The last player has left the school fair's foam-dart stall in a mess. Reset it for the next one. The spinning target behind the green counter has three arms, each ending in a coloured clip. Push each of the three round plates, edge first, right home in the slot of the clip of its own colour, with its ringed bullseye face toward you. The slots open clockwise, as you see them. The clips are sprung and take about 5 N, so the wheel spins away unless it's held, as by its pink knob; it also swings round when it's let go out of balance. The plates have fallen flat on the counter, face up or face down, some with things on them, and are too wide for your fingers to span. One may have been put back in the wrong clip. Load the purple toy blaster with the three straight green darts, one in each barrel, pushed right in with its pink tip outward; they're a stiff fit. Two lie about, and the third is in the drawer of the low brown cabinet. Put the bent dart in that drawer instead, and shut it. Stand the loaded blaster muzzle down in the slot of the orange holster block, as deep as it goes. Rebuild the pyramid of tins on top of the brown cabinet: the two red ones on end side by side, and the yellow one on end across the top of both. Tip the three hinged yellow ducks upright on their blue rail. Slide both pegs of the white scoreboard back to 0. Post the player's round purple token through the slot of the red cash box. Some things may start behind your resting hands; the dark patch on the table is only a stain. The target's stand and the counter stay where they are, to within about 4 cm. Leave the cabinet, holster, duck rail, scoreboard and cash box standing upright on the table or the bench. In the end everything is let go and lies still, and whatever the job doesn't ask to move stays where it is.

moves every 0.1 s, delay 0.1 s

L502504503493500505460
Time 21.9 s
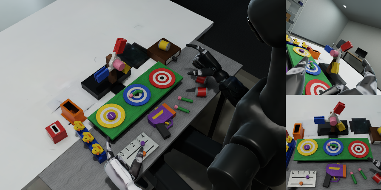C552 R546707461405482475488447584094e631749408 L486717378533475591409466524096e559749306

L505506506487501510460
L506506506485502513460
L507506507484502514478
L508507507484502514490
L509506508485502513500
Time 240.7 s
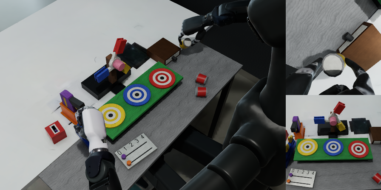C552 R550735510495600506400494506042e633672488 L448711398436559549529459587049e490709290

R509503503492508497490 L523488490503509506500
R509503501490509497490 L527485490504510507500
R509504500491508497490 L526486490503509507500
R511506502490510497490 L514494494501505503500
R513507501487512496490 L504498497
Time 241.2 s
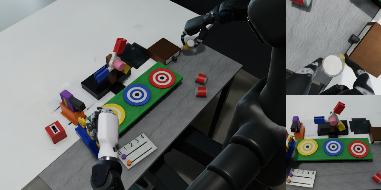C552 R553736510499599490402502520042e634672488 L461704395439549562547459578049e493705283

R515509501485513495490
R515510501485513495490
R514512501485513495490
R513514500486512495490
R509512500492508497490
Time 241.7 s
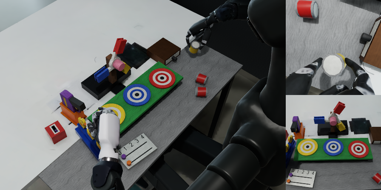C552 R559738510502593464409516538042e634673488 L461704395439548563548459578049e493704283

R505512499495504498490
R503511499496503499490
R502512499497503499490
R502511498497503499490
R502511498497502499490
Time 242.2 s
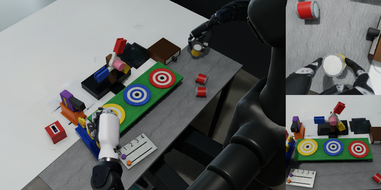C552 R561742510502590457412521542042e634675488 L461704395439548563548459578049e493704282

R502511499497502499490
R502510499497503499490
R501507498
R501505498
R500503499
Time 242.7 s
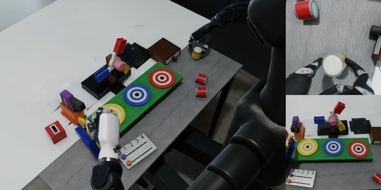C552 R561745510501589454414524544042e633677488 L461704395439548563548459578049e493704282

R500502500
hold
hold
hold
hold
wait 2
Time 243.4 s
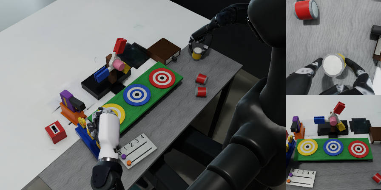C552 R561746510501588453414524544042e633678488 L461704395439548563548459578050e493704282

hold
R500502500498500499490
R500503500496500498490
R500505500495500497490
R498505498495499497490
R497505498
R496503498
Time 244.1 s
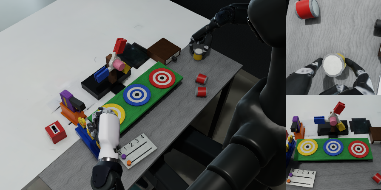C552 R562748511504585448416531544042e630680488 L461704395439548563548459578050e493704282

R497503498
R499503499
R499502499
R499501499e502505499
Re502504499
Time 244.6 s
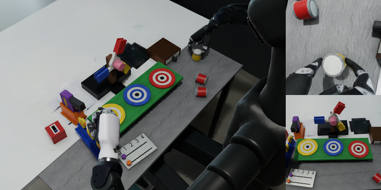C552 R561748511503585447415530544042e629681488 L461704395439548563548459578050e493704282

R502504498
R504505498
hold
hold
hold
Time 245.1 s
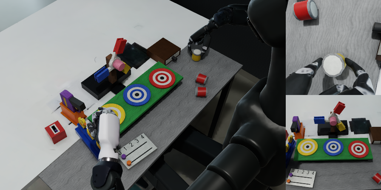C552 R561748510504585447415531543042e629682487 L461704395439548563548459578050e493704282

R501501500501500500520
R500500500501500500520
R501500500500500500510
hold
hold
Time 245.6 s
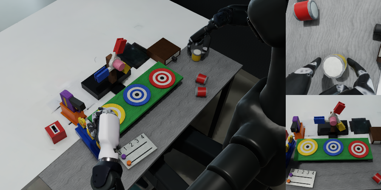C552 R561749509504585447415531542049e629682487 L461704395439548563548459578050e493704282

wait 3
R499486505
R499472510
R500468508505495504500
R498469503511490508500
R501480495513487508500
R504488491513486507500
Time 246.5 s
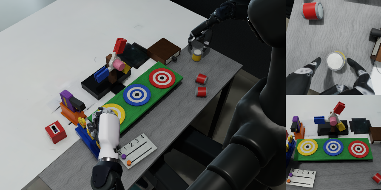C552 R562741510505589454410524537049e632677488 L461704395439548563548459578050e493704282

R505492489512486508500
R505495488512486508500e522502496
R507498487512486507505e522504496
R509503485511486506505
R511507484510486505500
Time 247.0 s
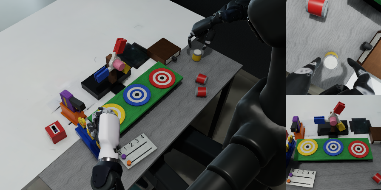C552 R561736505499597478401503516050e641675487 L461704395439548563548459578050e493704282

R507503486511487507500
R506502486511487507500
R506502485511486507500
R506502485511486506500
R506503485511486506500
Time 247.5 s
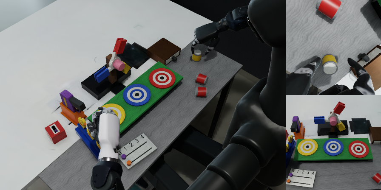C552 R564738499492600496401492494051e647676485 L461704395439548563548459578050e493704282

R505503485511486507500
R504502486511486507500
R504502486511486507500
R505504486511486507500e504492500
R505505485511486507500e502491500
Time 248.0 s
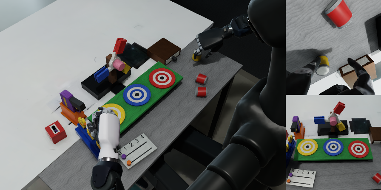C552 R566740493478597514407484466051e651675484 L461704395439548563548459578050e493704282

R501498489513486508500
R494491491513486511500
R500500488512486508500
R503505486511486507500e500498500
R504507485511486507500e499498501
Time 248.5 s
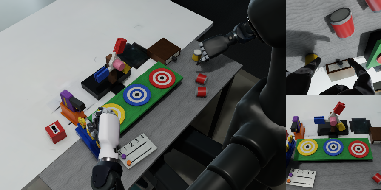C552 R568743487459587527423483438051e653674484 L461704395439548563548459578050e493704282

R500503488512486508500
R495498489512486510500
R500504487512486508500
R502508485511486507500
R502509485509487506500
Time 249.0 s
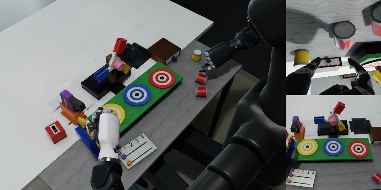C552 R569746482441574534443492418051e653675484 L461704395439548563548459578050e493704282

R502509486508489505500
R501507489506491505500
R500504493503495503500
R501505494503496502500
R500505493505494503500
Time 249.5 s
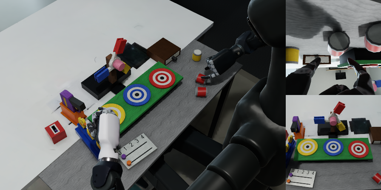C552 R570748478431565532456498410051e653678483 L461704395439548563548459578050e493704282

R501506492505493504500
R501506492505493504500
R501505494503496502500
R500503496
R499501498
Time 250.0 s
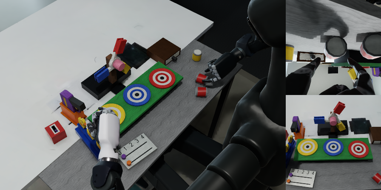C552 R571751476425559531464504407051e652679483 L461704395439548563548459578050e493704282

hold
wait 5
R497505501
R493510502
R492512501
R492511499
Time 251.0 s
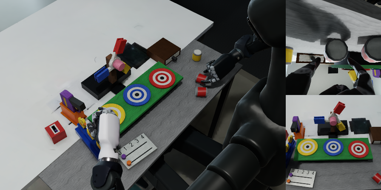C552 R569753477425559531464504407051e651681483 L461704395439548563548459578050e493704282

R494510499
R494509500
R496506499500499500469e499510498
R498503499500499500469e501508498
R502503498499500499485
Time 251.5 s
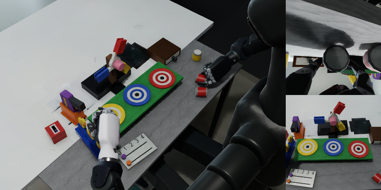C552 R566756478424557531465504406041e648685483 L461704395439548563548459578050e493704282

R504504498499500499489
R501501499499500499489
R501501500499500499489
R501492500
R501484500
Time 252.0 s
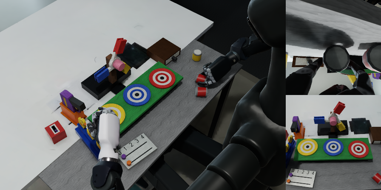C552 R566756477424558530465503406041e649685483 L461704395439548563548459578050e493704282

R500472501
R499462504
R498470506
R498483508502501502490
R499494506
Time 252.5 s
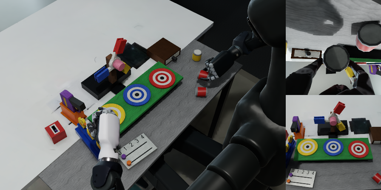C552 R567747475425559528467502406041e652679484 L461704395439548563548459578050e493704282

R499496503
R499496503
R499496503
R499497502
R499498501
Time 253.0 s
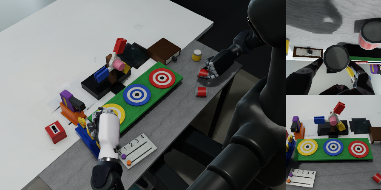C552 R567746476425559529466503406041e652679484 L461704395439548563548459578050e493704282

hold
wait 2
R498500502494505498490
R495499504488510497490
R494500505486512497490
R494500505486512497490
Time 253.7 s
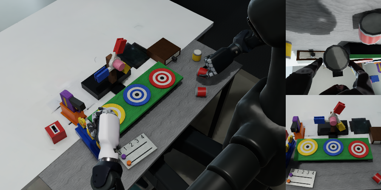C552 R566745477429564530457494410041e652679484 L461704395439548563548459578050e493704282

R495502503485512496490
R495503503485512495490
R495503504485512496490
R494502503485512496490
R495502503485512496490
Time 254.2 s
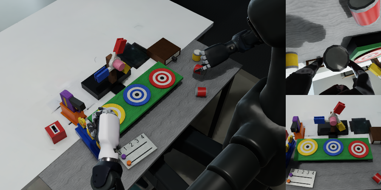C552 R563743479440575526437475426040e651680484 L461704395439548563548459578050e493704282

R495502503485511496490
R494502504485511496490
R494502504485512496490
R493501504485512497490
R493501504485512497490e493499502
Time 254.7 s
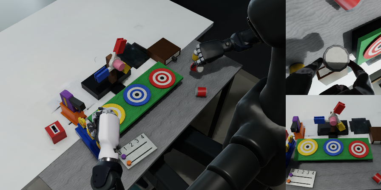C552 R559742482450585517421463451040e650681484 L461704395439548563548459578050e493704282

R492502504485511496490e492498503
R490499507487511496490
R485493510487512498490
R487497508486512497490
R486498510486512497490
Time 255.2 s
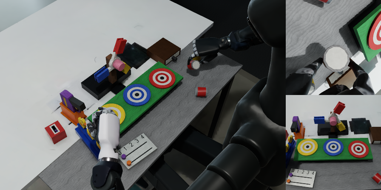C552 R556742485459591503410460481040e648681485 L461704395439548563548459578050e493704282

R484497511486511498490
R482496512486511498490
R481497512486512497490
R480496512486512497490
R479496514486511497490
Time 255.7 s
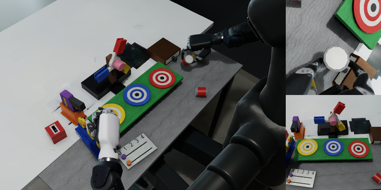C552 R549740491463592487407465512040e643682485 L461704395439548563548459578050e493704282

R478495516486511498490
R476495516487512498490
R475495516486512497490
R475495516486512497490
R473494518486512498490
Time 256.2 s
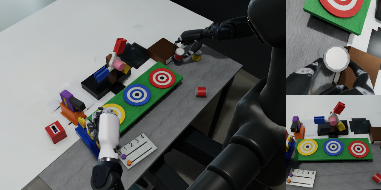C552 R541738498465590473410476537040e636683486 L461704395439548563548459578050e493704282

R472494518486512498490
R473495516488510497490
R475495512490508498490
R478495509492507499490
R484497506495504500490
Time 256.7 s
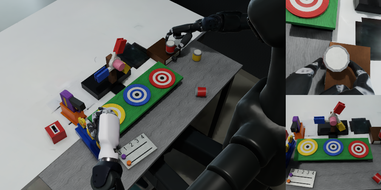C552 R530735509462583459420493560040e624685487 L461704395439548563548459578051e493704282

R488502503496502500490
R491506503497502500490
R492507502497502499490
R492507500497502500490
R492506501497502500490
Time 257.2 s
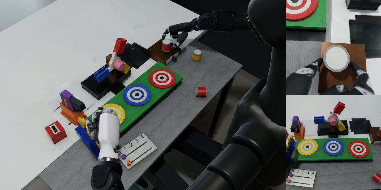C552 R527737512461581457424498564040e618686486 L461704395439548563548459578051e493704282

R493506502498502500490
R494506501498502500490
R495503499
R496502498
R498501499
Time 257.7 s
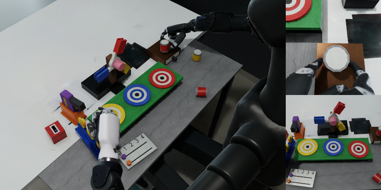C552 R525739513460580456425500567040e615688485 L461704395439548563548459578051e493704282

R499501499
hold
hold
hold
hold
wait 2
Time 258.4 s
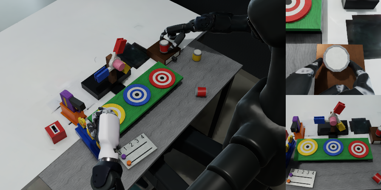C552 R524739513460580455425500567040e615688485 L461704395439548563548459578051e493704282

hold
R499502500501500501490
R498505500503500502490
R498507499504499503490
R499510498504499503490
R501509498
R502509499
R501507500
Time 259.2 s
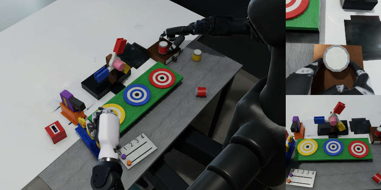C552 R523741513457580458425494566040e615691485 L461704395439548563548459578051e493704282

R500506500
R500504499
R500503499
R501502499
R501502499
R501502500
R501502500
R501502499
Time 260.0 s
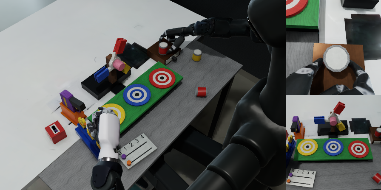C552 R523742513456580459425494566040e615692484 L461704395439548563548459578051e493704282

R501502499
hold
R501501500500500500521
R500500500500500500521
R500500500500500500511
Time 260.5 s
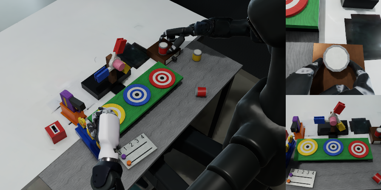C552 R523742513456580459425493566044e615692484 L461704395439548563548459578051e493704282

hold
hold
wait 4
R505486504
R510473508
R513473507503498501500
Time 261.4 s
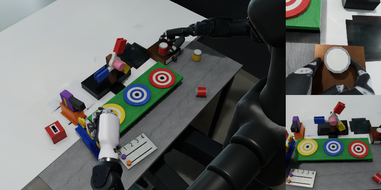C552 R524741512457580458424494565049e616691485 L461704395439548563548459578051e493704282

R513477506507497502500
R512484500508496502500
R511486497508495502500
R514488492511492503500
R515489488515490505500
